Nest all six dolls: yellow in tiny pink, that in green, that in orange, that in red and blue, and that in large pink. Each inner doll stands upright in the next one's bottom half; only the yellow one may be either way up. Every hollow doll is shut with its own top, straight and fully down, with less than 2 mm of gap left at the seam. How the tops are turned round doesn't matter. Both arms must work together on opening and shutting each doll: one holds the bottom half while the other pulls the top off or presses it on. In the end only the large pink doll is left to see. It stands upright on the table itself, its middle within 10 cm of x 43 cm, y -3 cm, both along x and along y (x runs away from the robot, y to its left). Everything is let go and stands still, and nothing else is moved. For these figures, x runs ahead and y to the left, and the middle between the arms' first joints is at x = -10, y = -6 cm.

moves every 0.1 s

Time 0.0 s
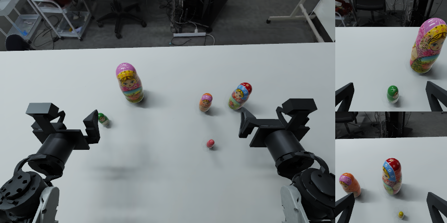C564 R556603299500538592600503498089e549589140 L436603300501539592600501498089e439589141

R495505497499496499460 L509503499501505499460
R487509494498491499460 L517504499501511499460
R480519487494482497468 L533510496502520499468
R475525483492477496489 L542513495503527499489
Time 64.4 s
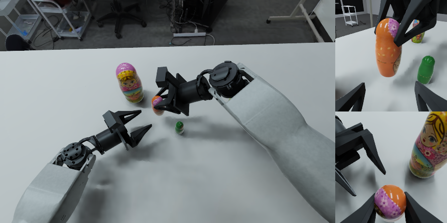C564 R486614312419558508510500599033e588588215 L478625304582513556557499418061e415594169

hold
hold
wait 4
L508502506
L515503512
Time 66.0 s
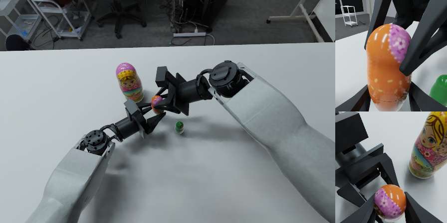C564 R486614312419558508510500600033e588588215 L490627313582513556557499418042e423597179

L500501500500500500482
L500500499500500500482
L500500499500500500482
L500500500500500500491
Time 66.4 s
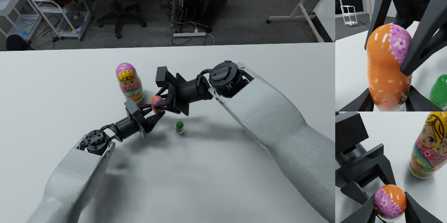C564 R486614312419558508510500600033e588588215 L490627313582513556557499418036e423597179

R500494501501501500490 L500501500500500500491
R500489502502502500490 L500500499500500500491
R499487501502507500490
R499485500502511501490
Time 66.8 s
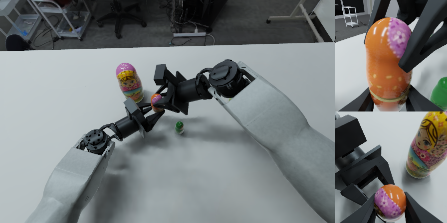C564 R486611313420558514516498599033e587588214 L490626314581513557557499418036e423597179

R499483500501513501490 L500502500
R499488497499513501490
R498484496499507501490
R497481494
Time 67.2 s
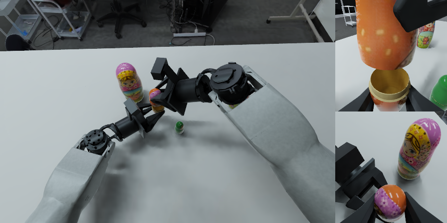C564 R485605312422557525529498596033e585590208 L490627314581513557557499418036e423597179

R500475497
R503469500501499500490
R507462480500497500490
R513458463500495499490
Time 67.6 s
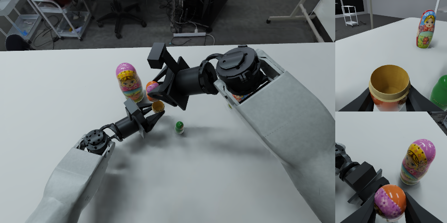C564 R486591308421556523527498596033e588589208 L490627314581513557557499418036e423597179

R517475444500495499490
R520498434499495499490
R519528433497495499490
R517544436497494499490
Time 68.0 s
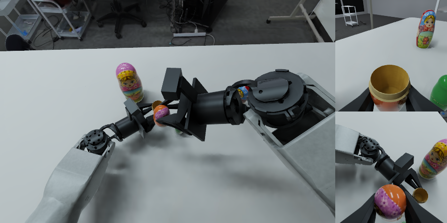C564 R492589286419556518520497598033e599586194 L490627314581513557557499418036e423597179

R512561458498495498490
R508572476498495498490
R506575491497496498490
R505569499498497499490
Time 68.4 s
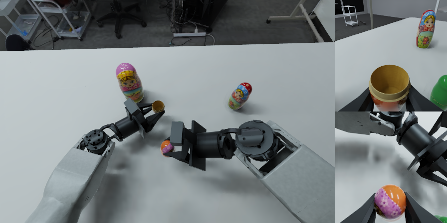C564 R494616277419557510512500599033e603585184 L490627314581513557557499418036e423597179

R503555501
R501546500499499499490
R499532499500498500490
R498524499
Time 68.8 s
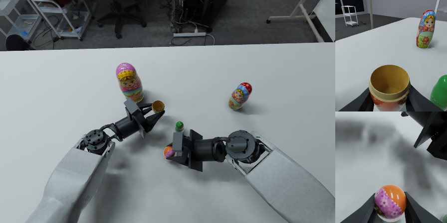C564 R494632277419558508510500600033e600587184 L490627314581513557557499418036e423597179

R500514501500500500515
R501509501499500499515
R501504501500500500511
hold
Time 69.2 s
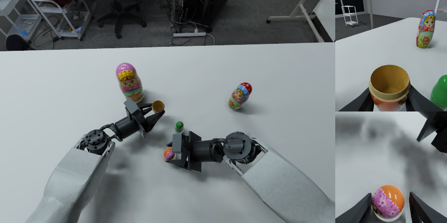C564 R494635277419558508509500600046e599587184 L490627314581513557557499418036e423597179

hold
R500502499
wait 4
R500489500
R501479500
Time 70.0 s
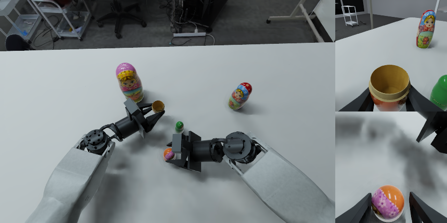C564 R494634277419558508509500600046e599587185 L490627314581513557557499418036e423597179

R505460508500498500505
R511450515500496500505
R523465535501496499500
R531483550502497499500
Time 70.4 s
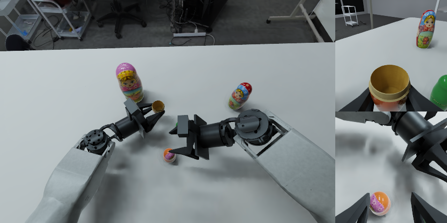C564 R498619284418557503504501600051e602585191 L490627314581513557557499418036e423597179

R529499546501498499500
R524501537
R515502524500498500500
R510504516
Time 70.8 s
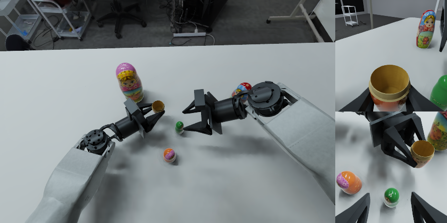C564 R508619299418558502503500600051e603583201 L490627314581513557557499418036e423597179

R506505510
R503504505500499500500
hold
hold
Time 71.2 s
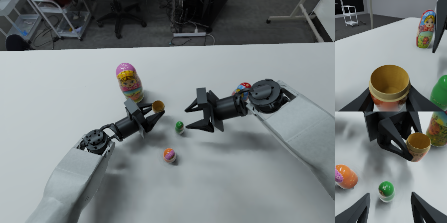C564 R509621300419558501502500600051e603583203 L490627314581513557557499418036e423597179

hold
hold
R492509495
R484518491
R483524492
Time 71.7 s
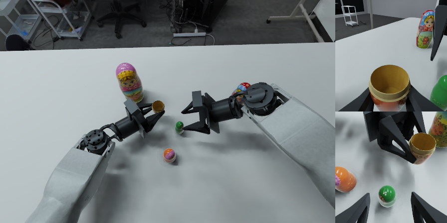C564 R505625299418558501501499600051e601584203 L490627314581513557557499418036e423597179

R487524494
R495518499500500500492
R498511500500500500492
R500504501500501499485
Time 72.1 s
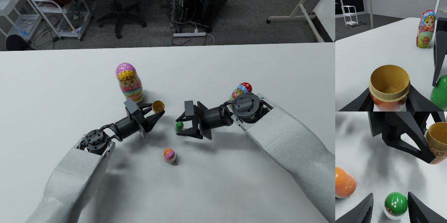C564 R502631297418557500500500600040e598586202 L490627314581513557557499418036e423597179

R500502500500501499485
R500500500500500500485
R500500500500500500485
R500500500500500500485
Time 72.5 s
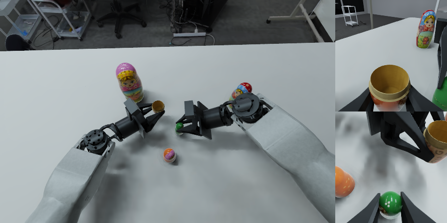C564 R502632297418558500500500600024e598586202 L490627314581513557557499418036e423597179

R500500500500500500486
R500500500500500500492
R500489500500501500492
R500479500500501500492
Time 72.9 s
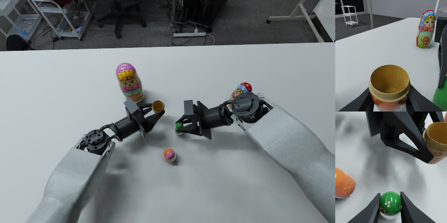C564 R502629297418558501501500600024e598586202 L490627314581513557557499418036e423597179

R499457501
R501444501500502500490
R491440510501503500490
R479444518501503500490
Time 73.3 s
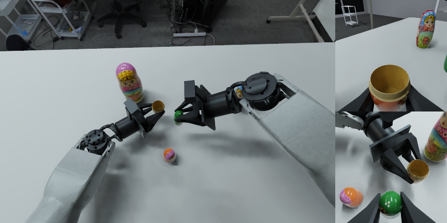C564 R500609300419558504505501600024e599585205 L490627314581513557557499418036e423597179

R468454526501503500490
R460461528501502501490
R465480524501502501490
R474495521
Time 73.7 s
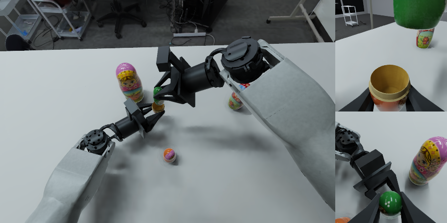C564 R488596309418557507508500600024e591586216 L490627314581513557557499418036e423597179

R488512511
R497519504
R501514501
R501510500
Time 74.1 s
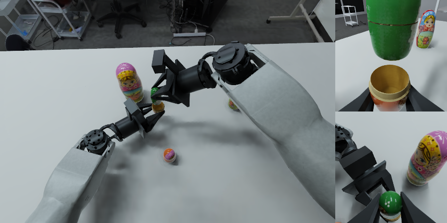C564 R485602312419558507509500600024e587587217 L490627314581513557557499418036e423597179

R500507500
R498507500
R498505500
R499503499
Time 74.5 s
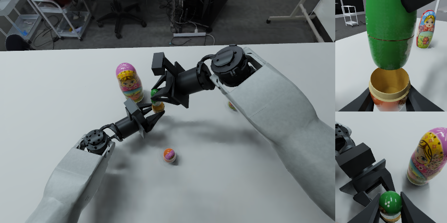C564 R485604312419558507509500600024e587587217 L490627314581513557557499418036e423597179

hold
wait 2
R502502501
R503504503
R503507502
